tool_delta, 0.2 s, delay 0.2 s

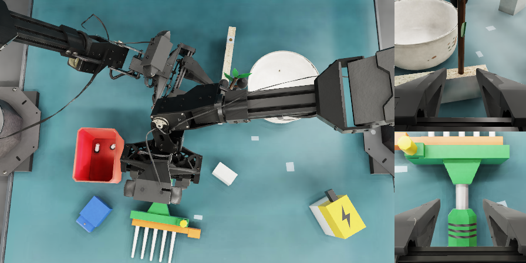R -75 728 32, -10 83 -54, -99 -1 15, 47. L 21 711 228, 91 26 -34, -34 -2 -94, 31. Camera 791, 0 98 20, 100 0 0

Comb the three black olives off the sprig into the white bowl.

R502501509500500498501 L500500500500500500499
